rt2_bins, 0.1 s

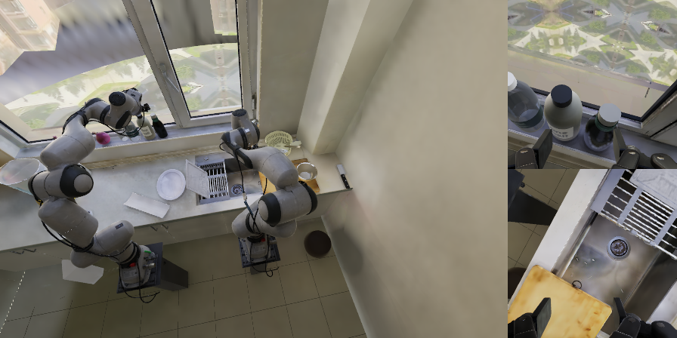R 374 -350 340, 0 -1 -100, 86 51 -1, 67. L 759 230 460, 66 10 -75, 24 -97 9, 66. Camera -376 -274 1322, 56 -10 -82, -18 -98 0

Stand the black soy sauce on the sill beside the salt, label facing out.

0 128 128 128 128 128 128 65 108 140 122 131 123 123 66
